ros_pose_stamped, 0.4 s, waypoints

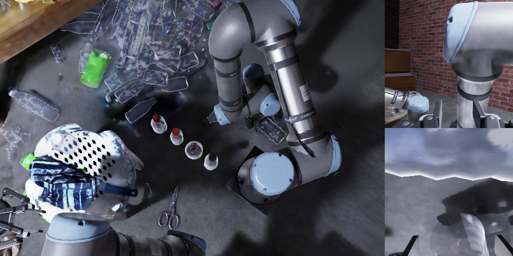R 94 -477 29, -46 19 -87, -37 -93 0, 87. L 372 215 789, -84 -53 8, -53 85 5, 40. Camera 91 15 1844, 12 -17 -98, -80 -60 0
right_pose: {position: {x: 0.0939, y: -0.4766, z: 0.0288}, orientation: {x: -0.949, y: 0.183, z: 0.251, w: 0.049}}
right_gripper: {position: 0.0872}
left_pose: {position: {x: 0.3719, y: 0.2149, z: 0.7886}, orientation: {x: 0.206, y: -0.647, z: 0.186, w: 0.710}}
left_gripper: {position: 0.0399}

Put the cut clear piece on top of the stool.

right_pose: {position: {x: 0.0693, y: -0.4805, z: 0.0331}, orientation: {x: -0.964, y: 0.060, z: 0.258, w: 0.016}}
right_gripper: {position: 0.0867}
left_pose: {position: {x: 0.3719, y: 0.2149, z: 0.7887}, orientation: {x: 0.206, y: -0.647, z: 0.186, w: 0.710}}
left_gripper: {position: 0.0405}
